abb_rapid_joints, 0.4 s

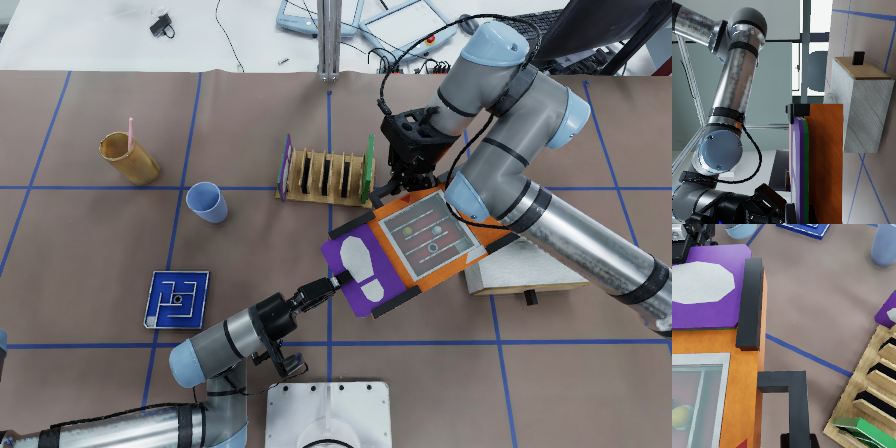R joints 49 -52 90 -86 144 -60, 505 -142 198, -23 31 -92, 89 45 -7, 16. L joints -7 -125 -71 -212 -66 87, 313 -33 207, 46 -88 6, 2 -5 -100, 10. Camera 191 -3 820, 35 -2 -94, -2 -100 2
T_ROB_R: MoveAbsJ [49.2,-51.9,90.3,-85.5,143.5,-59.5], vmax, fine, tool0;
T_ROB_R: g_MoveTo 16.1;
T_ROB_L: MoveAbsJ [-7.4,-124.9,-70.8,-211.6,-66.2,87.0], vmax, fine, tool0;
T_ROB_L: g_MoveTo 10.5;

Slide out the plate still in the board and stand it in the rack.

T_ROB_R: MoveAbsJ [49.2,-51.9,90.3,-85.5,143.6,-59.5], vmax, fine, tool0;
T_ROB_R: g_MoveTo 0.0;
T_ROB_L: MoveAbsJ [-6.9,-123.5,-71.9,-212.0,-65.9,87.3], vmax, fine, tool0;
T_ROB_L: g_MoveTo 0.0;
